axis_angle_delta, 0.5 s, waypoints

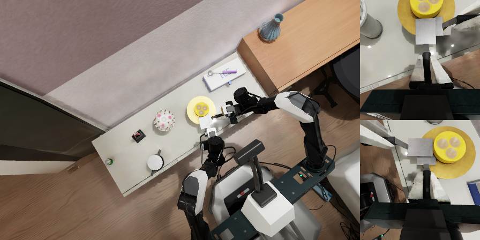R 410 -87 93, 31 70 -64, 92 -40 1, 16. L 363 20 104, 61 -25 -75, -40 -92 -1, 16. Camera 350 197 1418, 12 -8 -99, -59 -81 0

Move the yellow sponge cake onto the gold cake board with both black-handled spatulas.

right position: -1.3 0.6 -0.1; rotation: -0.44 0.83 -0.35 0.7; gripper: 0.0
left position: 0.0 0.0 0.0; gripper: 0.0
